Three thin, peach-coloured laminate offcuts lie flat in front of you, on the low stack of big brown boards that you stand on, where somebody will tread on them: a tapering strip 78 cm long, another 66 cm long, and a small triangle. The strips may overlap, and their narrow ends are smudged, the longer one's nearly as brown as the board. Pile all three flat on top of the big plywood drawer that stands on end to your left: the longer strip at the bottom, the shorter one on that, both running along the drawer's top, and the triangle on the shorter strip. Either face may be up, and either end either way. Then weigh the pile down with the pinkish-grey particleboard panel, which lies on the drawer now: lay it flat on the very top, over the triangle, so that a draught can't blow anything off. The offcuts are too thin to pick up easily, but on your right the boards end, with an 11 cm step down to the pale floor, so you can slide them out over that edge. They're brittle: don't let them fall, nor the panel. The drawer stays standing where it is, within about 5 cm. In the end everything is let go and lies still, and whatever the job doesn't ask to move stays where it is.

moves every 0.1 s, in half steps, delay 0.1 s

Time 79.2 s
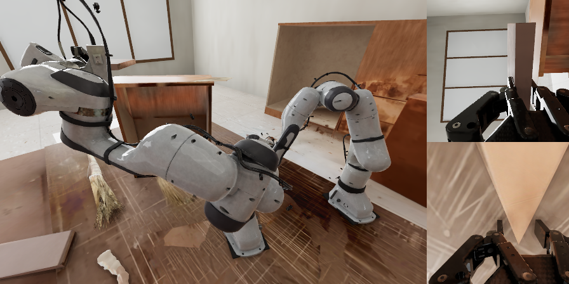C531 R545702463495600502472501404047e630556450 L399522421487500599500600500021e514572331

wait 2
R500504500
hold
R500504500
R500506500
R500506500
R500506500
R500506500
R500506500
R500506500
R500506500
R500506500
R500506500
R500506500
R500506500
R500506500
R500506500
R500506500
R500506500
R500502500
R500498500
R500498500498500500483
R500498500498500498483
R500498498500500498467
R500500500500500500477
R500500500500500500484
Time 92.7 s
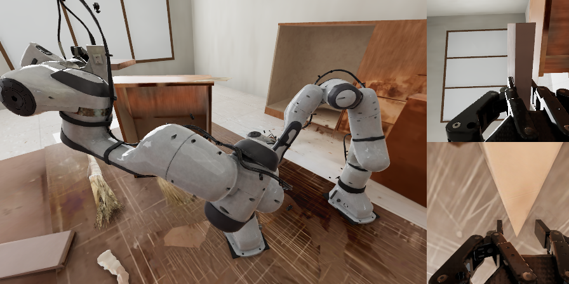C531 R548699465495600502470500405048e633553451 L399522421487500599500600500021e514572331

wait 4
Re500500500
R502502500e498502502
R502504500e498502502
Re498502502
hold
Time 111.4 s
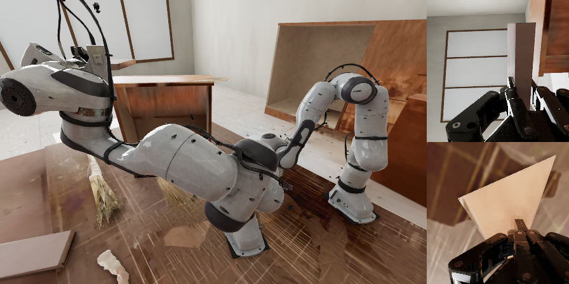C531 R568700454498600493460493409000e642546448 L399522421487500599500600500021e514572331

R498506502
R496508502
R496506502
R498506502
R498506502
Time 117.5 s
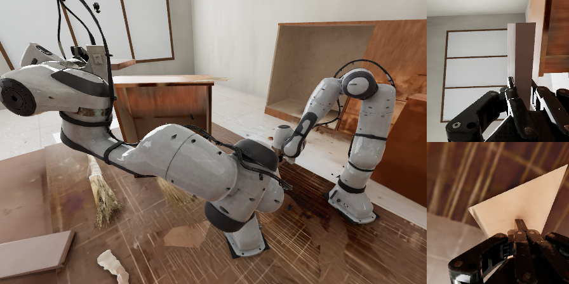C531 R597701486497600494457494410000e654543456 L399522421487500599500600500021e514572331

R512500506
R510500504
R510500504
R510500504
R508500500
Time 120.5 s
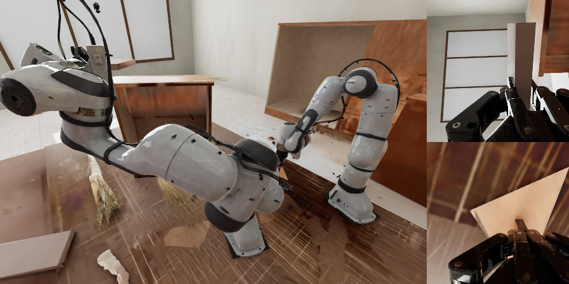C531 R610701498496600494456493410000e658542459 L399522421487500599500600500021e514572331

R517502517
R517502517
R517502517498502498500
R515502517
R515502517
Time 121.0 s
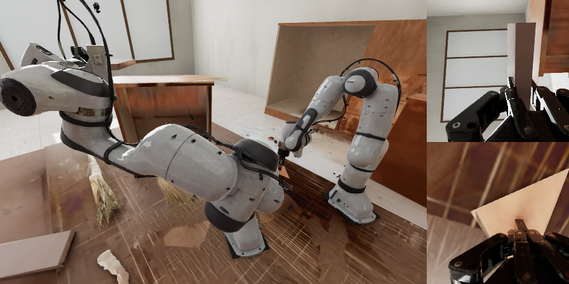C531 R613701501497600494455493411000e660542460 L399522421487500599500600500021e514572331

R515502519
R515502519
R515502519
R515502519
R515502519
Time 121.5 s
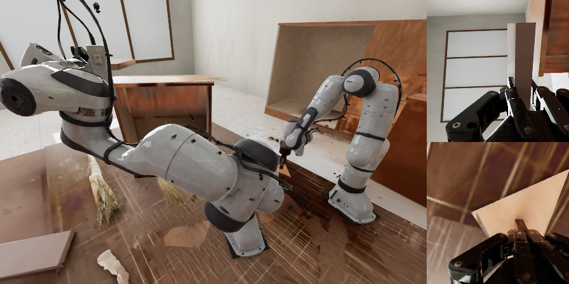C531 R617701505497600494455493411000e661542461 L399522421487500599500600500021e514572331

R515502519
R513502519
R513502519
R513502519500502500500
R515502519
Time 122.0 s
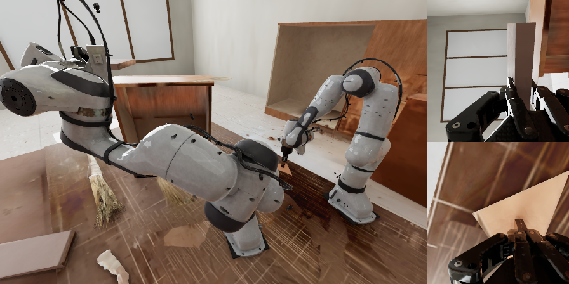C531 R622701509497600494455493411000e662542462 L399522421487500599500600500021e514572331

R513502519
R513502519
R513502519
R515502519
R515502519
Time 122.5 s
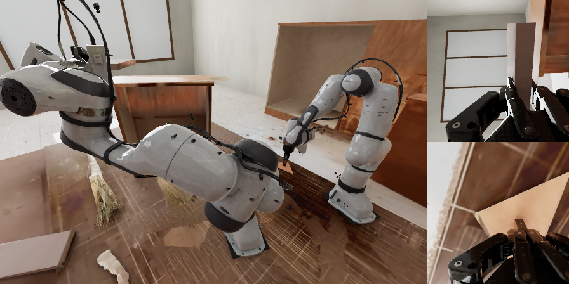C531 R626701513497600494454493411000e663543463 L399522421487500599500600500021e514572331

R513502519
R513502519
R513502519
R515502519
R513502519
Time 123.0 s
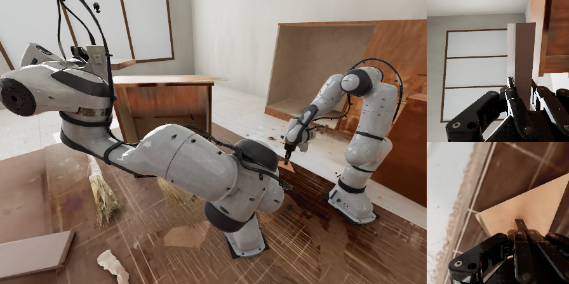C531 R630701516497600494454493411000e664543464 L399522421487500599500600500021e514572331

R507502514
R506502512500502500500
R508502512
R508502512
R506502512
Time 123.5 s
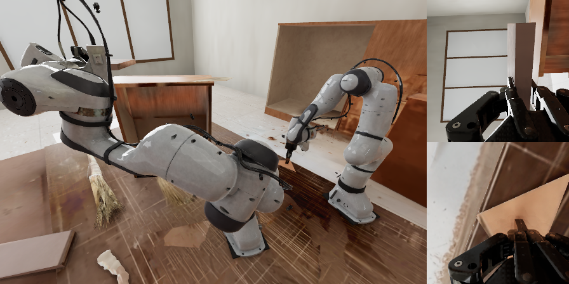C531 R632701519497600494454493412000e665543465 L399522421487500599500600500021e514572331

R506502510
R506502510
R504502508
R500502506
R500502506
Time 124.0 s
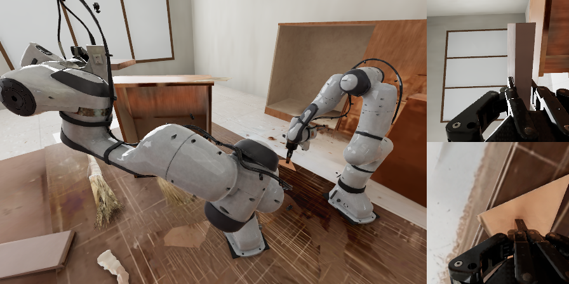C531 R633701520497600494454493412000e666543466 L399522421487500599500600500021e514572331

R500502506
R500502504
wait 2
R502502504
R502502504
R508502508
R510502510
R516502513
R516502513
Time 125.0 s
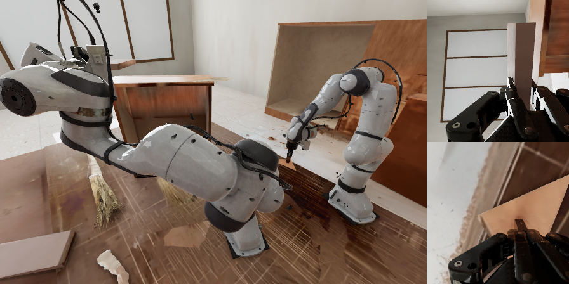C531 R635701522497600494454493412000e666543467 L399522421487500599500600500021e514572331

R516502513
R516502513
R514502513
R514502513500498500500
R508502508
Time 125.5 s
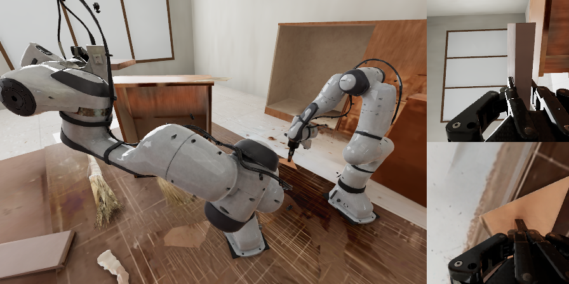C531 R638701525497600494454493411000e667544468 L399522421487500599500600500021e514572331

R506502504
R504492502
R504482502
R506470502494506504500
R508460504490510506500
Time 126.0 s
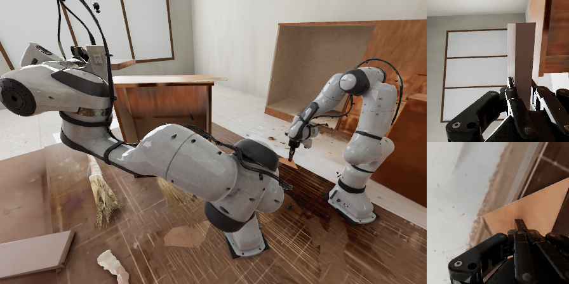C531 R640700526497600493453492412000e668543467 L399522421487500599500600500021e514572331

R512466506484514511514
R514478507479518513505
R516488507477520517506
R516492509477522519500
R516494509479522519506
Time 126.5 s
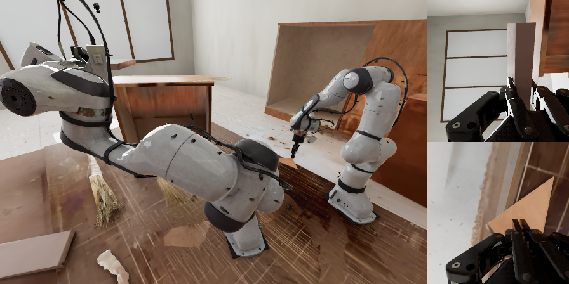C531 R644695526483596478442472424008e673542467 L399522421487500599500600500021e514572331

R518494511479522519500
R516492511479522521506
R516492511481522523500
R518494511483522523506
R518492509483522523500
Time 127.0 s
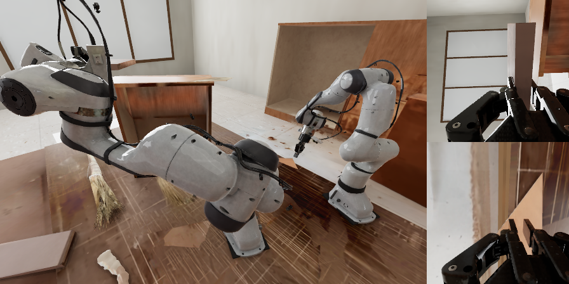C531 R649694528460585466435448445017e678546475 L399522421487500599500600500021e514572331

R516492511483522523507
R518492513485522525500
R518492513487522526507
R520492513487522526500
R520490511489522528507
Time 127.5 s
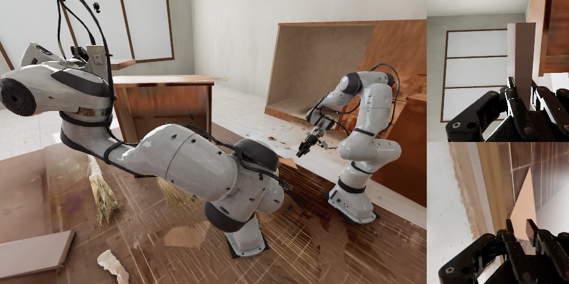C531 R655693530435568466439427469026e685551482 L399522421487500599500600500021e514572331

R518492513489522528500
R518494511491522528507
R518492513493522528500
R520490513493524528506
R522490513493522528500
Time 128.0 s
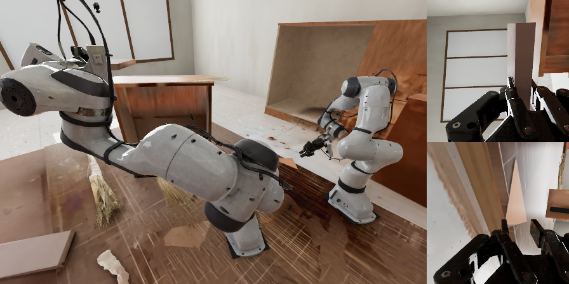C531 R660692532414546477455411488036e695558490 L399522421487500599500600500021e514572331

R516496513495520530506
R510502512497520530500
R496518508497514532500
R486526505497508532500
R486520507499504520500
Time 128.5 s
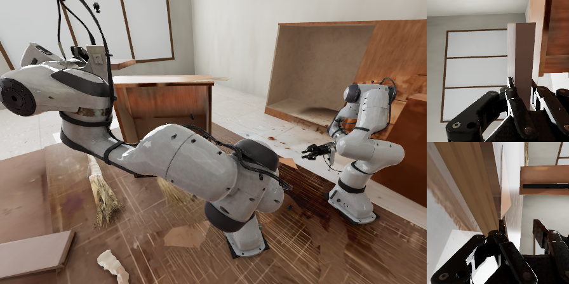C531 R662694533402519491481402499043e706570496 L399522421487500599500600500021e514572331

R488514508502502512500
R488502506500500510500
R486510503500498512500
R490516504500500510500
R494508506500500508500
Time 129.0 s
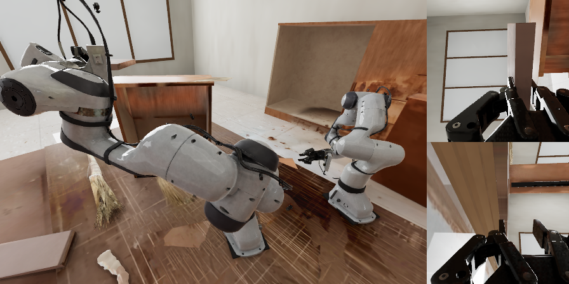C531 R659699533401507492493400500043e711581502 L399522421487500599500600500021e514572331

R496500506
R494504504500500506500
R492506504500500508500
R492506504500500508500
R496502504
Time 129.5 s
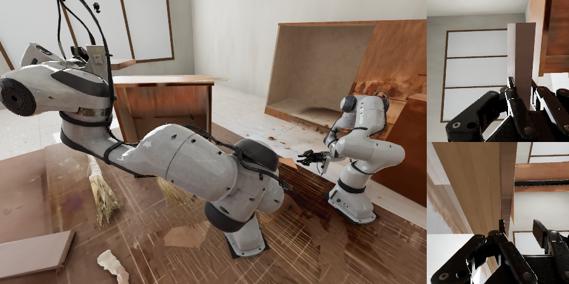C531 R657702533400501492499400501043e712587504 L399522421487500599500600500021e514572331

R500494504
R502492504
R500494504
R500494504
R500496502
hold
